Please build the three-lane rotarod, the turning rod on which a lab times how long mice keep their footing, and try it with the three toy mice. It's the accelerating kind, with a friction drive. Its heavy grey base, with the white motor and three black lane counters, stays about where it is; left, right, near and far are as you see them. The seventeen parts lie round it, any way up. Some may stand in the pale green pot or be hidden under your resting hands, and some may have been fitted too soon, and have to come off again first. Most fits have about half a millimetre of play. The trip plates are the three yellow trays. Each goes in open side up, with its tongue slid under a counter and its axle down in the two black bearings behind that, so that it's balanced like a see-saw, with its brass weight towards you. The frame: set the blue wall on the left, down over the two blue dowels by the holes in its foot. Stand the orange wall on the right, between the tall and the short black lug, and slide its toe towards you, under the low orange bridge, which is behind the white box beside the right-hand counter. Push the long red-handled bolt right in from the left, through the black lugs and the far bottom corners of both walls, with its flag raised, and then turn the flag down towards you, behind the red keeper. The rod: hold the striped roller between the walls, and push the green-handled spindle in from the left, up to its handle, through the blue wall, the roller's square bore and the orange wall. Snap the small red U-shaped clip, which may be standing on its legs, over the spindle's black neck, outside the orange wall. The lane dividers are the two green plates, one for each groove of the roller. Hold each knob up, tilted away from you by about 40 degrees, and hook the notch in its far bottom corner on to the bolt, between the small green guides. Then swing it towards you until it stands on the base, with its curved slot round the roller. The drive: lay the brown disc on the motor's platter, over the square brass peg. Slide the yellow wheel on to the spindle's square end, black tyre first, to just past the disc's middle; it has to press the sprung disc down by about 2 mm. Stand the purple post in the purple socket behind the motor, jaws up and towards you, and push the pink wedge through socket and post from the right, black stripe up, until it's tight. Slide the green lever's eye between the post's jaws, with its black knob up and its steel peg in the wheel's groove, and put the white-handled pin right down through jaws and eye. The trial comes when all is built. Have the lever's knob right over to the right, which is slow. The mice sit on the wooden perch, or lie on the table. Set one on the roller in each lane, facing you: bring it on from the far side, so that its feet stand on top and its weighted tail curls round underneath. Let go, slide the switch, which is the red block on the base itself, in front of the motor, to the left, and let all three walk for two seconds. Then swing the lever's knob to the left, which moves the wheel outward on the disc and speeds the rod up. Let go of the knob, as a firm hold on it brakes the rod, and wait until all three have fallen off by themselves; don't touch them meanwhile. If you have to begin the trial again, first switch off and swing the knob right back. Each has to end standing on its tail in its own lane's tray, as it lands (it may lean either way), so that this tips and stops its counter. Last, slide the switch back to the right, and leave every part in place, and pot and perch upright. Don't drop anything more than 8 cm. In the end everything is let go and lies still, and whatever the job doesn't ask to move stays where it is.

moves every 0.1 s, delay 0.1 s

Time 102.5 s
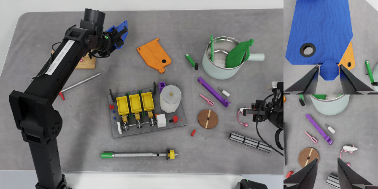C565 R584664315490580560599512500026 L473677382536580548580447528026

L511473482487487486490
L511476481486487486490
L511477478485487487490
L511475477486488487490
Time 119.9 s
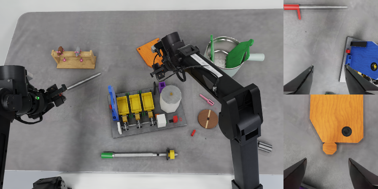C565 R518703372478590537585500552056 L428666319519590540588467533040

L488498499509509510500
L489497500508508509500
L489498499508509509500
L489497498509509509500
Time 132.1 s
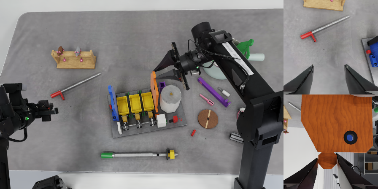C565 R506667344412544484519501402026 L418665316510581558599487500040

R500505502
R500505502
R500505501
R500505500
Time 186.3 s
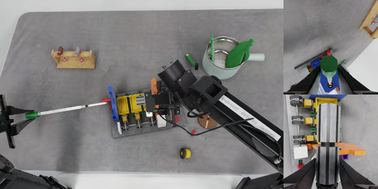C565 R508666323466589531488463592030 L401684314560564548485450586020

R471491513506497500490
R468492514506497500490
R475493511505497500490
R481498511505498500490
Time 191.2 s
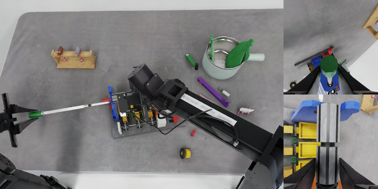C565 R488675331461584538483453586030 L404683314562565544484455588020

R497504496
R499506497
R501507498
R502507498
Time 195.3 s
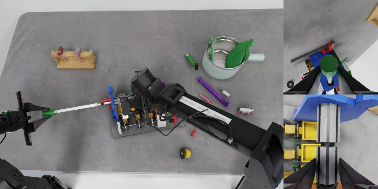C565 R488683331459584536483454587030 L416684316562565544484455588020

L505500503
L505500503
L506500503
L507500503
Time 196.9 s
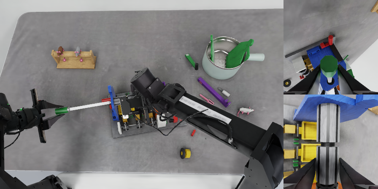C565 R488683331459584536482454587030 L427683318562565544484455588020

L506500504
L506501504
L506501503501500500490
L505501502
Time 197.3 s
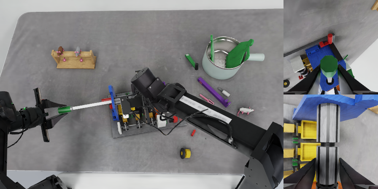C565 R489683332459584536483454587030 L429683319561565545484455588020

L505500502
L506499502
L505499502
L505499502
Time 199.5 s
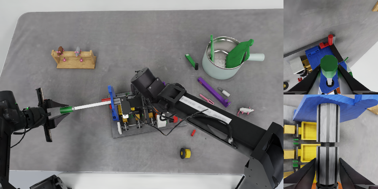C565 R488683331458584536483454587030 L430684319559567545483456588020

L497500501
L497500501
L497500501
L497501501
L498501501
L498500501
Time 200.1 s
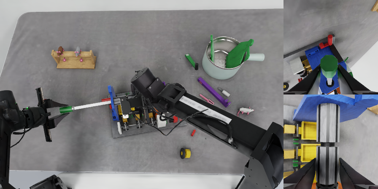C565 R488683331459584536483454587030 L430683319559567545484455588020

L498500501
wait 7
L499501501
R500499501 L498501501500501500490
L500501501503501500490
R500500500 L502501501505500500490
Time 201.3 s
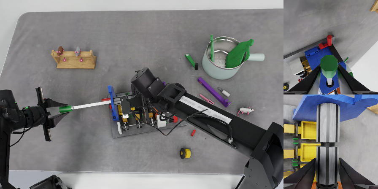C565 R488683332459584536483454587030 L430683319558567546485454587020

L505500500507500500490
L506500500508500500490
L507500501502501499490
L509499501496501497490
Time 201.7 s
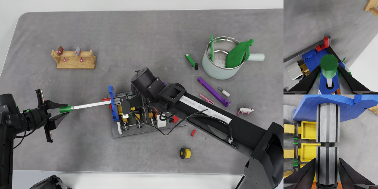C565 R488683331459584536483454587030 L430684320556565551485447583020

L510499500493501495490
L511499499491501494490
L514499498494501495490
L516499498497501495490
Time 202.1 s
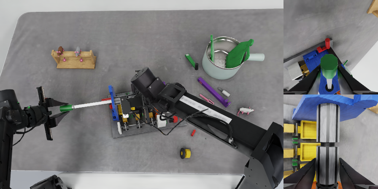C565 R489683332459584536483454587030 L430684321554569547486452587020

L500500500500500500490
R500500500 L500500500500500500490
L502500499
L503500499
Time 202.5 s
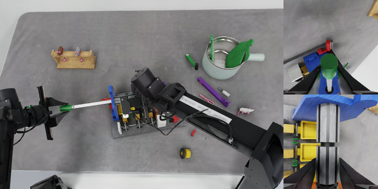C565 R488683332459584536483454587030 L430684321552571547486453587020

L503500500
L503500500
L501499498499500499490
L499499496498499499490
L497499494497498499490
L495498493497498499490
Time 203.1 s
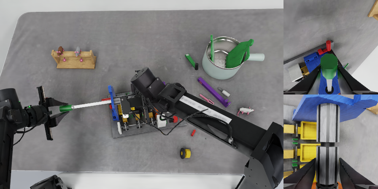C565 R488683332458584536483454587030 L429684320552572547485454587020

L496498496
L499498498
L501498499
L501498499
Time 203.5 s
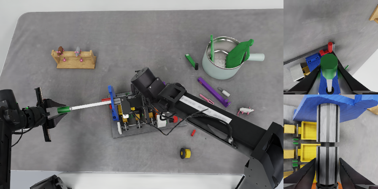C565 R488683331458584536482454587030 L428684319551573546484456588020

L502498500
L502498500
L502498500
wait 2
L503499500
R500500500500501500490 L504498501
L505498501499500499490
L505498501
L506499501
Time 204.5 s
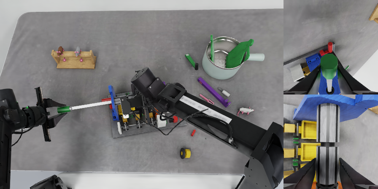C565 R489683331459584536482454587030 L428684319550574546485455588020

L507499500
L508498501
L509498501
L510498501500501497490
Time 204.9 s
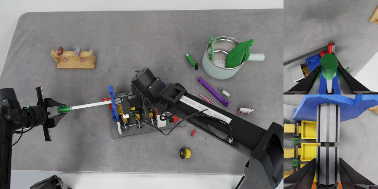C565 R489683332459584536483454587030 L428684319548575546484456588020

L510498501500501496490
L511498501500501496490
L513498501501502495490
L514497500501502495490
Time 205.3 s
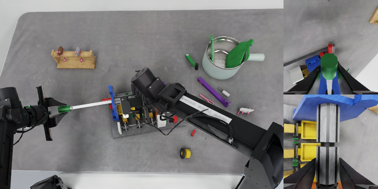C565 R489683332459584536483454587030 L429684320547576546484456589020

L513497500501502495490
L511497500501502495490
L511497500501501496490
L511497500501501496490
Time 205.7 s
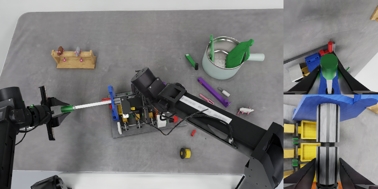C565 R489683332459584536483454587030 L431684320548575545484456589020

L511497500500501496490
L511498501500501496490
L512498501500501497490
L511498501501501497490
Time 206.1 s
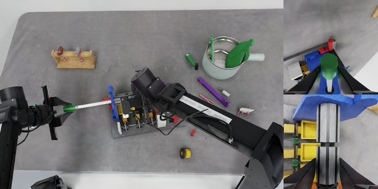C565 R489683332459584536483454587030 L433684320549574545484457589020

L511498501
L512498501
L510498501
L510499501
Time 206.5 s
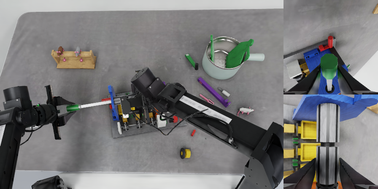C565 R489683332459584536483454587030 L436684321550574545484456589020

L511499501
L510498501
L510498501
L511499501
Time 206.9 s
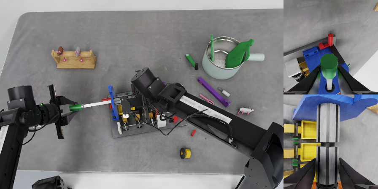C565 R489683332459584536483454587030 L439684321550574545484456589020

L510499501
L507499500
L504499500
L503499500
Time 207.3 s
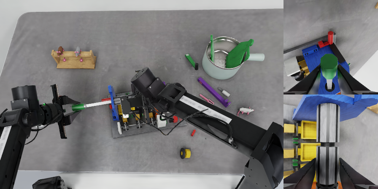C565 R489683332459584536483454587030 L440684321550574545484457589020

L503499500
L503499500
L503499500
L503499500
L503499500
L502498500
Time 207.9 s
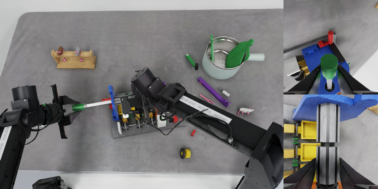C565 R489683332459584536483454587030 L441684321550574546483457589020

L502498500
L502499499
L502499499
L502499500
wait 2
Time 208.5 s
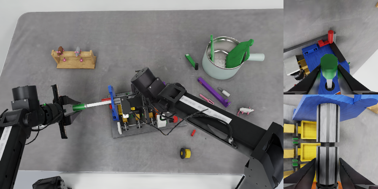C565 R488683332459584536483454587030 L441684321551573545483457589020

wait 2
L503500500
L506500501
L507500501
L506501501
L505502501
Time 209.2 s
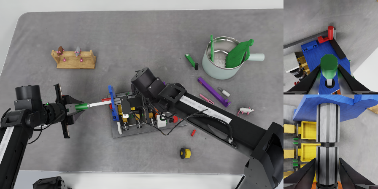C565 R488683331459584536483454587030 L444683322552572545484456588020

L505502502
L503502502
L504502502
L506502502
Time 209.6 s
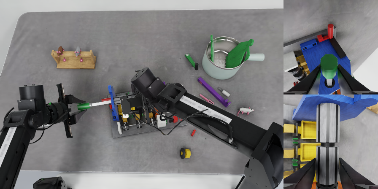C565 R489683332459584536483454587030 L445683322551573545483456588020

L509501502
L508501502
L506502502
L505502502
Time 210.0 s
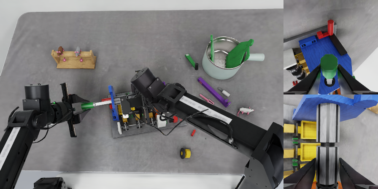C565 R488683332459584536483454587030 L449683322552572545483456588020

L503502502
L503502502
L505502503
L506502503
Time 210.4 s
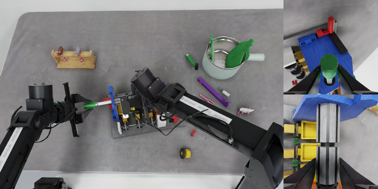C565 R488683331459584536483454587030 L451683323552572545483457589020

L506502503
L506502503
L507502503
L504502502
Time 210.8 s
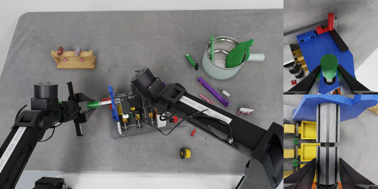C565 R488683331459584536483454587030 L454683323552573545483457589020

L503502502
L505502503
L507502503501500501490
L507502503
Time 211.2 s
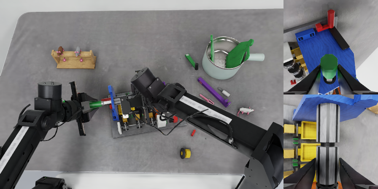C565 R488683331459584536483454587030 L456683324552572545483456588020

L506502503
L506502503
L504502502
L501502502
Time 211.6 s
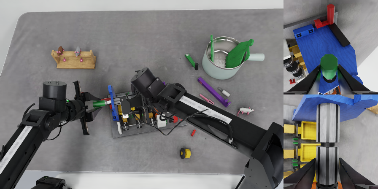C565 R488683331459584536483454587030 L459683324552572546483456588020

L499502501
L499502501
L499502501
L498502501
L498502501
L498502501
L498502501
L498502501
L498502501
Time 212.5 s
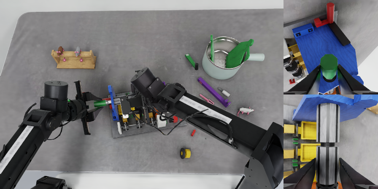C565 R488683331459584536483454587030 L459683324552572546484456588020

L498501501
L498501500
hold
hold
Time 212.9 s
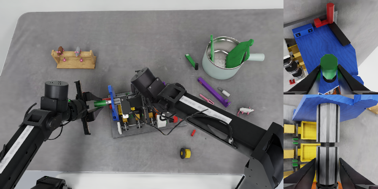C565 R488683331459584536483454587030 L459683325552572546484456588020

hold
R501500500500500500515
R501500500500500500515
R500500500500500500513
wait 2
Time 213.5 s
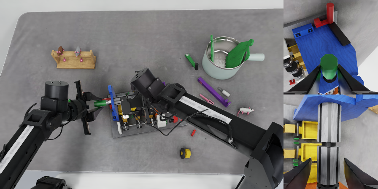C565 R488683331459584536483454587043 L459683325552572546484456588020

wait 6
R503498499 L502501501500500499490
R504496498 L505502502
R505495498 L507502502500501498490
R506495498 L509501502
R507496498 L510500502
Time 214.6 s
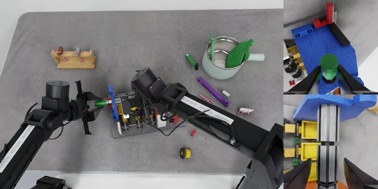C565 R489682331459584536483454587043 L460684325551572546484455588020

R507496497 L511500502
R507496496 L510500502498501498490
R507496496 L508499501496501497490
R507496497 L506499501496501497490
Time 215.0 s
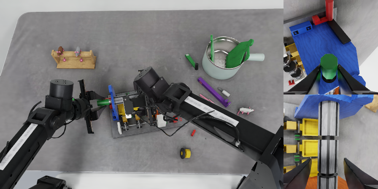C565 R491680330459584536484454587043 L462684326551573545485456588020

R507496497 L506499500496501496490
R507496496 L507498500495501495490
R506496496 L507498500495501495490
R506496497 L508497500495501495490
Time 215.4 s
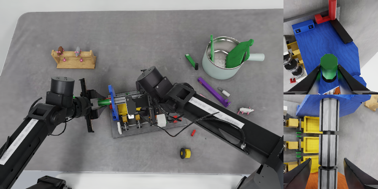C565 R493678330459584536484454587043 L463683326552575541485460591020

R507496497 L508497501495501495490
R506496497 L508496501496501495490
R504498497 L509496501496501495490
R503500498 L510495501495502494490
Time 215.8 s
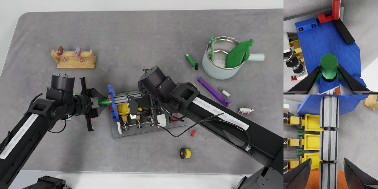C565 R495677329459584536484454587043 L463683326553576537484466593020

R502500499 L510494502495502494490
L511494502495502494490
L511494502497502494490
L511494502499502494490
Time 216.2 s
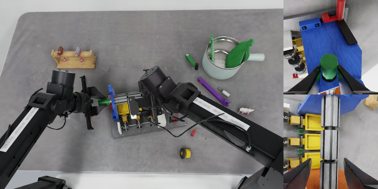C565 R495677329459584536483454587043 L463683326553579532484473595020

L511494502500502494490
L511494502501502494490
L511494502501502494490
L511494502501502494490
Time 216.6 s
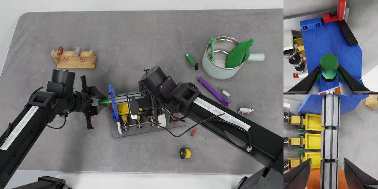C565 R495676329459584536483454587043 L463683326553579531484474595020

L511494502501502494490
L511494502501502494490
L508496501502501496490
L505497501503501498490
L502498501504500500490
L502498501503500500490
L504498501504500499490
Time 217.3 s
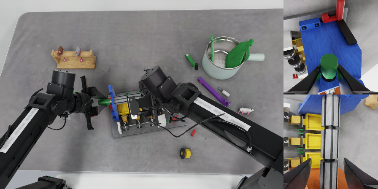C565 R495677329459584536483454587043 L463683326552578533484471594020

L506498501505501499490
L506496502506501499490
L507496502506501498490
L508495502506501497490
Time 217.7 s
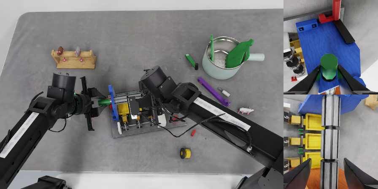C565 R495677329459584536483454587043 L463683326551577537485465593020

L509494502507501497490
L510493502507502497490
L511492503507502496490
L512492503507502495490
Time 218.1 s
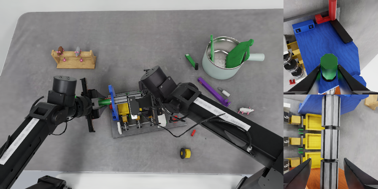C565 R495677329459584536483454587043 L463683326550576542485459590020

L513491503508503495490
L512491503506503495490
L512491503505503495490
L512491503504503495490
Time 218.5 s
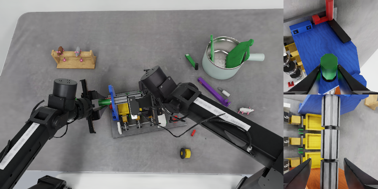C565 R495677329459584536483454587043 L463683326549574546485455588020

L512491503503503494490
L512491503503503494490
L512491503503503494490
L512491503503503494490
L512491503503503494490
L510493502501503495490
L507494502500502496490
L505496501499501497490
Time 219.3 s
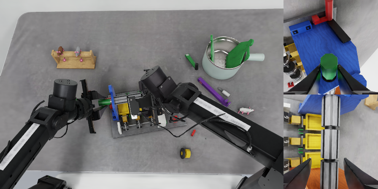C565 R495677329459584536483454587043 L463683326549574546485455588020

L503498500498501498490
L503499500
L505498500497501498490
L506497500496501497490
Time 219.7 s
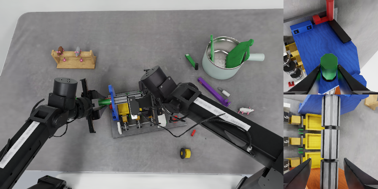C565 R495677329459584536483454587043 L463683326549575545485457589020

L507497500496501496490
L508496500496502495490
L509495500496502495490
L509495500496502494490
